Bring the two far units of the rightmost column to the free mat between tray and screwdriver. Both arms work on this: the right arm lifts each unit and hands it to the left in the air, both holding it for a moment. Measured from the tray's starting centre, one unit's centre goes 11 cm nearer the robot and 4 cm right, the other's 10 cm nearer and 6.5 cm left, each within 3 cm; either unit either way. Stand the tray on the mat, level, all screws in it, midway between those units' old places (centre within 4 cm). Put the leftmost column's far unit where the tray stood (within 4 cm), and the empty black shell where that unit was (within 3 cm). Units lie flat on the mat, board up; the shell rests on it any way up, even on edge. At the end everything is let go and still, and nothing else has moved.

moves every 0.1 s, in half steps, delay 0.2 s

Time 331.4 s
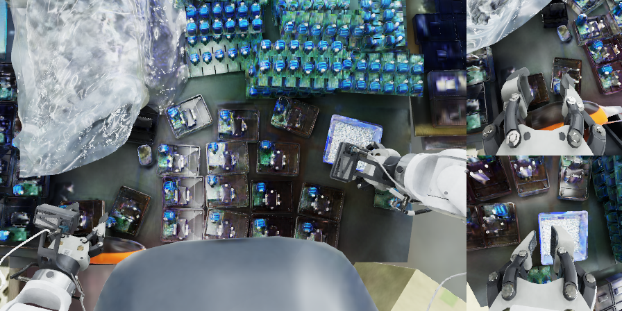C580 R558734289449580530530484594023e631647213 L429730263517558580598501479046e419667137

R425492525498518504500 L446466525510470499500
R426496521496518502500 L454472520508476499500
R426498523496518502500 L465476515506482499500
R426498521496518504500e448590523 L479488508502490500500
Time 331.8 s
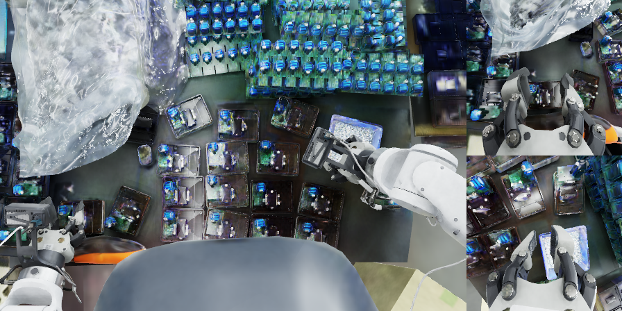C580 R546733293454582534543487589023e627660216 L418725267500553585600500500046e425670137

R428498524498520504500e442586525 L492494503
R430498524498520504500
R428500520496518502500
R428500522496518502500
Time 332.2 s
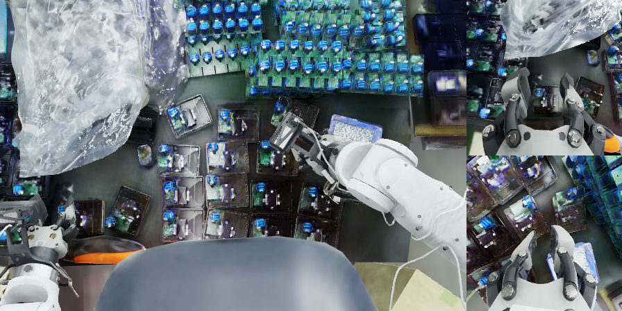C580 R532733298458582539555489583023e617677221 L414723268495552585600500506046e427671138

R428500522496518504500
R430500522494518501500
R430502522494518501500
R428500522496518502500
